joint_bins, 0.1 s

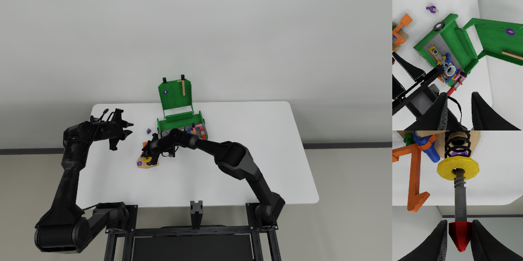R joints 54 130 -97 59 34 99, 256 214 128, -4 77 -64, -100 -3 2, 21. L joints 2 62 -62 -24 61 -61, 278 239 317, 54 -34 -77, 74 -25 63, 19. Camera -126 -9 991, 50 -1 -87, -2 -100 1

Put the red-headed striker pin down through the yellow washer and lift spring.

128 128 128 128 128 128 0 128 128 128 128 128 128 49
